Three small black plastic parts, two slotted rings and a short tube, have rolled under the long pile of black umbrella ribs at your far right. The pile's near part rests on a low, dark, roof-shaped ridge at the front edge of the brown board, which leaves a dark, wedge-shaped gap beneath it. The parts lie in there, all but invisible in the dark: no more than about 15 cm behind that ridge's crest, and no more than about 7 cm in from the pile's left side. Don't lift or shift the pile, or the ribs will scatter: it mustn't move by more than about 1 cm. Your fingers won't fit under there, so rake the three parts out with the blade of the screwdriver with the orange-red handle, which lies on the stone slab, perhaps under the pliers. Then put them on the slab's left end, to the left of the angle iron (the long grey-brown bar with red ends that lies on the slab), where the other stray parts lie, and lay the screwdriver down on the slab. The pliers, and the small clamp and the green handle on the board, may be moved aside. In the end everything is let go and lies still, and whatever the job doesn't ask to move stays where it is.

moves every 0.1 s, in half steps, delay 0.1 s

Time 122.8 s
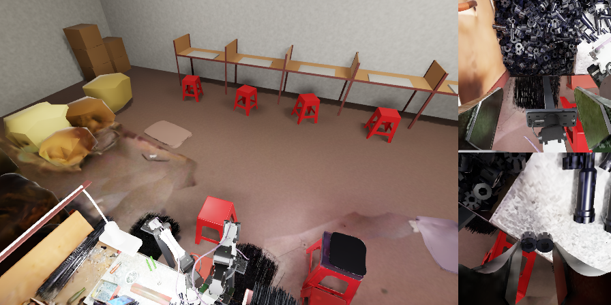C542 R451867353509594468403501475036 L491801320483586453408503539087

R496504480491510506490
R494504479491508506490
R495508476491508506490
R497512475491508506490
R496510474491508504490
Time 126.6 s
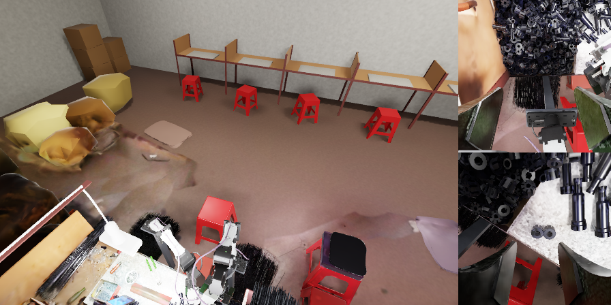C542 R452859349507592462402499480050 L491801320483586453408503539087

R400454546506504504500
R410426527493504494500
R426416509483504485507
R434428507483502485507
R430446514489500487500
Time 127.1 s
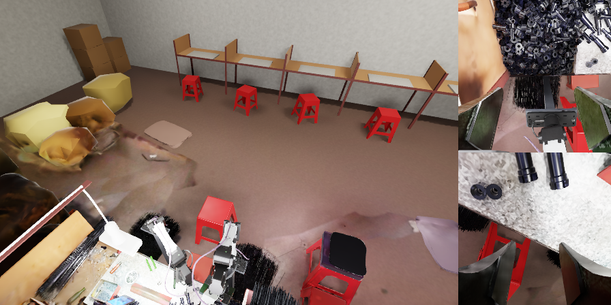C542 R431857359499595468401494486056 L491801320483586453408503539087

R429456517490500491500
R428460519492500490500
R431462521491500488500
R430464523491500488500
R431466522491500488500
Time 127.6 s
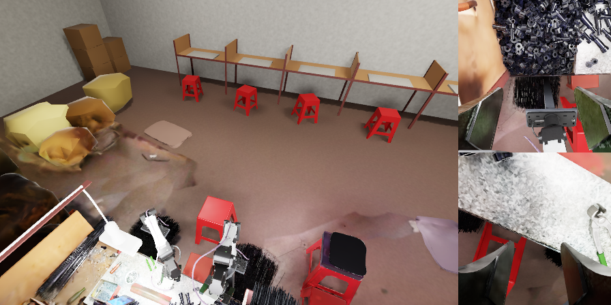C542 R413856365496595468401493491056 L491801320483586453408503539087

R432468524492498490500
R432472524492498490500
R433474526492498490500
R431476527492498490500
R431476527492498490500
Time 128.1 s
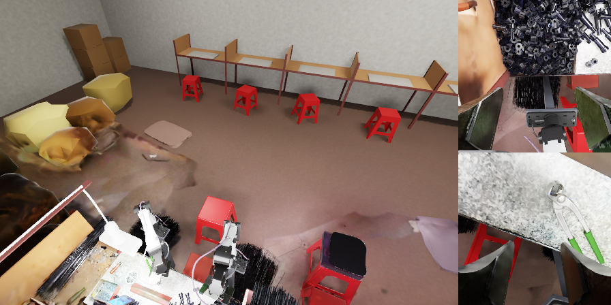C542 R396856371495594467400493497056 L491801320483586453408503539087

R431476527492498490500
R431478527492498490500
R431480527492496490500
R433482526493496492500
R434484528493494492500
